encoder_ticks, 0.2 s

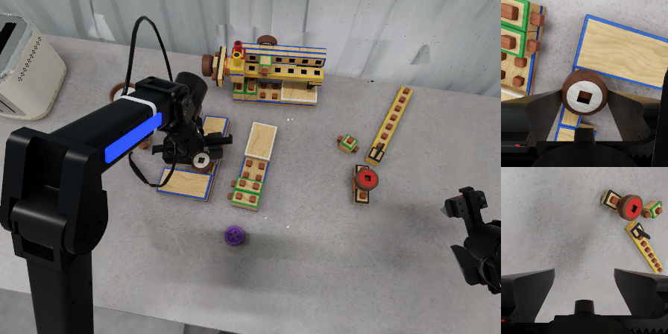R joints -26 74 46 -38 -11 45, 273 -350 182, 42 1 -91, 85 36 39, 70. L joints -13 130 95 -52 8 -21, 414 133 70, -2 -15 -99, -14 98 -14, 52. Camera 134 1 757, 37 3 -93, 8 -100 0
1757,2886,2572,1617,1922,2559,70,1901,3523,3128,1459,2136,1814,52

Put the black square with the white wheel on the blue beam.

1757,2886,2572,1617,1922,2559,70,1900,3525,3130,1458,2148,1815,11
